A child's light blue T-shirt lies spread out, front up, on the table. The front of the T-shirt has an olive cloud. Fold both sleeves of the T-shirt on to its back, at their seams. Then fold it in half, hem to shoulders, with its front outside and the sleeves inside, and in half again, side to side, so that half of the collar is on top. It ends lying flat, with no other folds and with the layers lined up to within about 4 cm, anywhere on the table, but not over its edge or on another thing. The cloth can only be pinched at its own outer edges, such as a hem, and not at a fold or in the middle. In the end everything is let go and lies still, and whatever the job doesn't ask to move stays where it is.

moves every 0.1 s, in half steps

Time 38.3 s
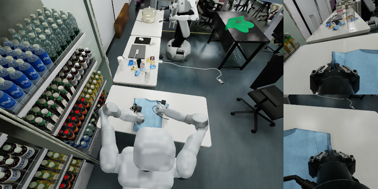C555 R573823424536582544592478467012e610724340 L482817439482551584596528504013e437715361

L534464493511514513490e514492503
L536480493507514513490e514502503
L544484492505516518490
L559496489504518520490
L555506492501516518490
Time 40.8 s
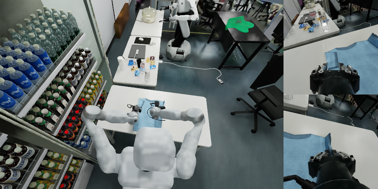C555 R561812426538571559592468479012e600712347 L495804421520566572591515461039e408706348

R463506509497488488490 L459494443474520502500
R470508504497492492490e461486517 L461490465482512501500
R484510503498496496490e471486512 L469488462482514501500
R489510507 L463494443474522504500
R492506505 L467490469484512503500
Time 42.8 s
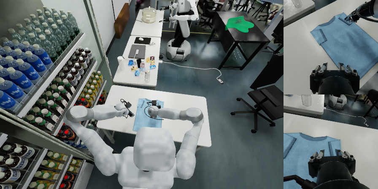C555 R545810429521575562598482489040e599711347 L480800397530591530570501429039e401676332

R504482500500500506500
R506484500 Le533464505
R504486500500500504500 Le537462505
R504488500500498504500 L496498502
R504492500
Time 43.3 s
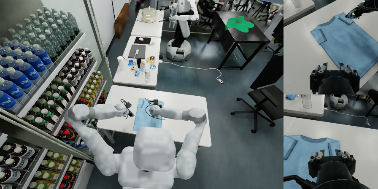C555 R545807429518576563598486489040e603709345 L480800396530591530570501428039e405672332

hold
hold
hold
hold
hold
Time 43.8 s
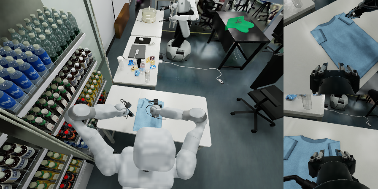C555 R546806429518576563598486489040e604709345 L480800396530591530570500429039e405671332

hold
hold
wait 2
R496502472496484502500 L503508488500508500500
R494502446494470504500 L508514475500518500500
R502502432492464503500 L507520467498524500500
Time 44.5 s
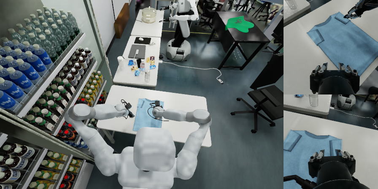C555 R545806423507578563599488503040e610706340 L481801394532591527563501423039e406671332

R496502428492462503500 L507520465498524500500e510494503
R496502430492462503500e566496445 L505520467498522500500e512492505
R498504430492462501500e564502443 L505518465500524502500
R496504430492464501500 L505518467500522502500
R496504428492464501500 L509518465498522500500
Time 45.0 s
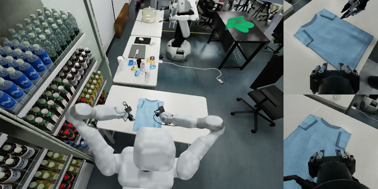C555 R543807407487581557593490534040e624704328 L483805387536591521548501412039e407670333

R498504430492464501500 L509518465498524500500
R500506430492464499500 L507518465500524502500
R498506430492462499500 L507518465500524502500
R498506430492462499500 L509518463498524500500
R502508430492464497500 L509518463498522500500
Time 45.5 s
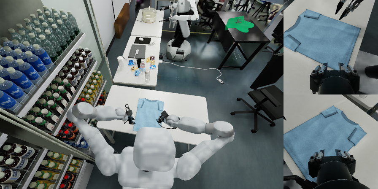C555 R541809387469585541574494567040e633700316 L486809378540591511526501404039e409671335

R502510428492464497500e510468475 L507516465498522500500
R500512428492464497500e503462482 L509516463498524502500
R502514430494464495500 L507516463500524502500
R501518432494464495500 L509520463500524500500
R501524432494464495500 L507524463498522500500
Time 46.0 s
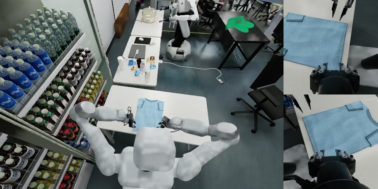C555 R541812369461589523547498588040e634694312 L488813370541591503506500400039e412672338

R501528440496466496500e485472513 L507528467498522502500
R500528450496472496500e478470522 L506528475500520502500
R505526463496478494500 L505524482500514500500
R502524476498482496500 L501524488500510500500
R503524486498486496500 L499524490500508500500
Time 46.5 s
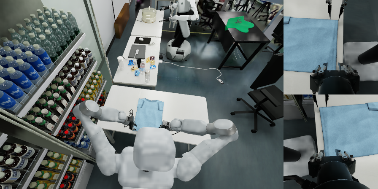C555 R540818358459591512526500596040e630690316 L490819365541591497492500400039e415674342

R503524486498488496500 L499522492500508500500
R501520490500490498500 L500518496500506500500
R501518492498492498500e483492517 L502514498500506500500
R501516492498494498500e484492519 L502514496
R504514494500494498500 L502514494500504502500
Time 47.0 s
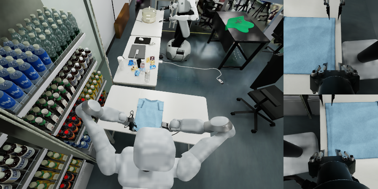C555 R540823356460591507519501598040e627689320 L490823364540591495487500401039e417677344

R504514494500494498500 L502512496500506500500
R502512496 L500510498
R502508498 L500506500
hold
hold
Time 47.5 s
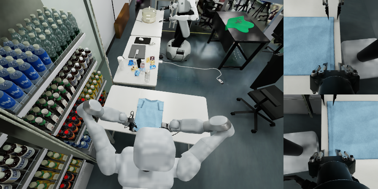C555 R540824355460592506517501599040e626690321 L490824363540591494485500401039e417678345

hold
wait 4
R500508502500498500486 L498508502500500500486
R498518504500498500486 L498516502500498500486
R500516502500498500484 L498516500500498500484
R500510500500500500491 L500512498500500500492
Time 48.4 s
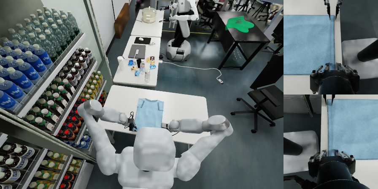C555 R540827355460592506515501599024e625691323 L490827364541591494486500401023e418680346

R500506500500500500475 L500506500500500500475
R498504500500500500479 L500504500500500502479
R500502502500500500488 L500504502500500502486
R500500502500500500490 L498502502500500500489
R501456508500500500490 L499458508500500500489
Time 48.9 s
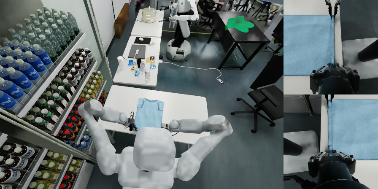C555 R541826355460592505515501599012e625690322 L490826364540591494485500401012e418679345

R503412516500500500490 L499414514500500500489
R503388536 L507390536
R502392546 L510392543504500500490
R505400560 L513400559506500500490
R510404571 L514404569506500498490
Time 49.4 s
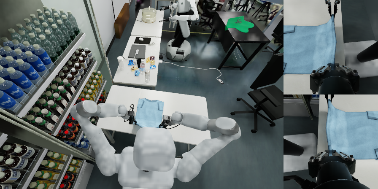C555 R542803364460592504515502599012e626679314 L491803372540591495485501401012e416665336

R513412581 L512414579508500497490
R511418589506502500490 L515418587508500499490
R514430595 L517428591508500499490
R514436599 L518434599508500499490
R514452593 L515452591506498498490
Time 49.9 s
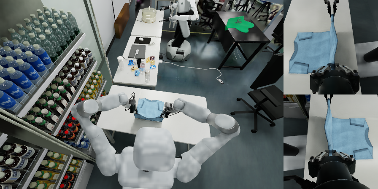C555 R545786385460592506515500599012e621672316 L494785393541591500485506401012e421661335

R511466585 L515468583506500498490
R510478573502500500490 L514478571506500500490
R510484575 L514484573
R510490575 L516488575504500498490e521526530
R512494575e481526538 L514494575e521532532
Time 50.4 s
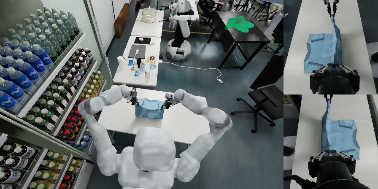C555 R548782402461592507515499599012e615672324 L496781410541591503486510401012e426664340

R512502575e483534539 L514502573504500500490
R510508577502502502490 L514508575
R510512575 L514512571504500500490
R510524569 L512524569
R509536565 L513538561504500498490
